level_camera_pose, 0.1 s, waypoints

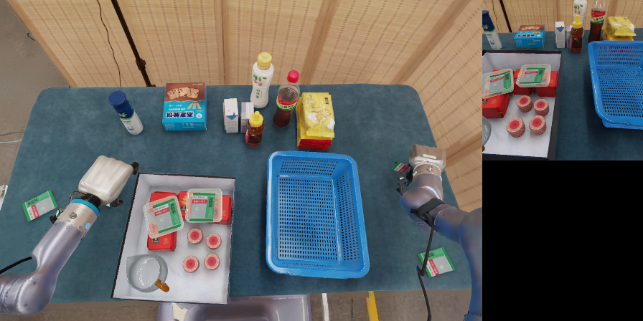R 518 761 316, -10 100 1, 40 3 92, 6, tips -13 93 103, -34 109 130, -34 80 85, -48 80 71, -62 79 58. L -274 673 234, 3 99 13, 35 -13 93, 70, tips -6 80 132, 8 138 143, 19 78 94, 34 77 79, 51 79 68. Camera 831, 2 91 42, 100 -2 0
R629690329490600501540503592006t500500500i500500500m500500500r500500500l500500500 L431668308503599513535487593070t500500500i500500500m500500500r500500500l500500500

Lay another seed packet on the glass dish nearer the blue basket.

R629690329491600501540503592000 L426667312505599513520486597075t500501499
